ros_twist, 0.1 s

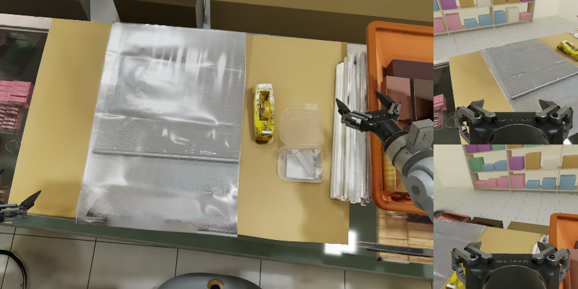R 580 -297 243, 82 35 -45, 33 -93 -12, 102. L 301 454 223, 75 -31 -58, -39 -92 -1, 102. Camera 103 -9 1155, 33 3 -94, 10 -100 0

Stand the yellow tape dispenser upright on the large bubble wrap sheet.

right_twist: {linear: {x: 0.109, y: 0.233, z: -0.148}, angular: {x: -0.02, y: 0.38, z: -0.23}}
right_gripper: {position: 0.102}
left_twist: {linear: {x: 0.000, y: 0.000, z: 0.000}, angular: {x: 0.00, y: 0.00, z: 0.00}}
left_gripper: {position: 0.102}
